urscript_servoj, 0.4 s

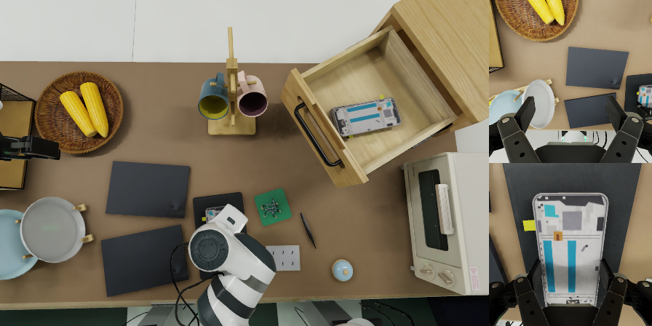R joints 29 19 21 -113 -6 129 48, 382 76 42, -3 0 -100, 10 -99 0, 76. L joints -10 3 9 -85 0 90 2, 571 412 355, 3 0 -100, 0 -100 0, 88. Camera 468 28 873, 16 -4 -99, -2 -100 3
servoj([0.4988, 0.3235, 0.3725, -1.9729, -0.1038, 2.2489, 0.8379]) # right
rq_move(35) # right
servoj([-0.1671, 0.0544, 0.1545, -1.4877, -0.0057, 1.5623, 0.0388]) # left
rq_move(0) # left

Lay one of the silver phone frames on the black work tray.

servoj([0.5054, 0.3232, 0.3680, -2.0126, -0.1337, 2.3053, 0.8587]) # right
rq_move(81) # right
